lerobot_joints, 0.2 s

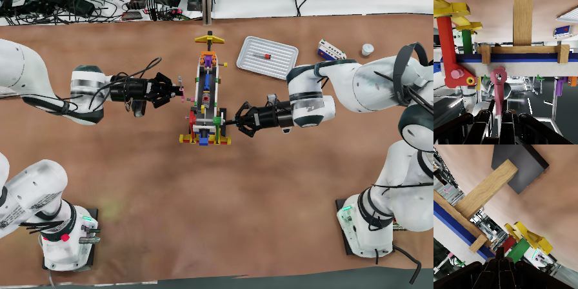R joints 80 4 -36 -149 128 127 -20, 302 -52 196, 8 94 -34, -73 -18 -66, 0. L joints 41 18 -64 -142 -96 111 -26, 378 114 289, -9 -100 0, 100 -9 0, 14. Camera -271 20 1221, 43 -2 -90, -4 -100 0
{"right_j1.pos": 80.0, "right_j2.pos": 3.8, "right_j3.pos": -35.5, "right_j4.pos": -149.4, "right_j5.pos": 127.6, "right_j6.pos": 127.2, "right_j7.pos": -20.4, "right_grip.pos": 0, "left_j1.pos": 41.3, "left_j2.pos": 17.7, "left_j3.pos": -63.8, "left_j4.pos": -142.4, "left_j5.pos": -96.0, "left_j6.pos": 111.3, "left_j7.pos": -25.8, "left_grip.pos": 15}

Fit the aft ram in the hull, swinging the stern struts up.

{"right_j1.pos": 80.0, "right_j2.pos": 3.8, "right_j3.pos": -35.5, "right_j4.pos": -149.4, "right_j5.pos": 127.6, "right_j6.pos": 127.2, "right_j7.pos": -20.4, "right_grip.pos": 0, "left_j1.pos": 40.4, "left_j2.pos": 19.0, "left_j3.pos": -63.2, "left_j4.pos": -141.9, "left_j5.pos": -95.8, "left_j6.pos": 111.5, "left_j7.pos": -25.4, "left_grip.pos": 0}
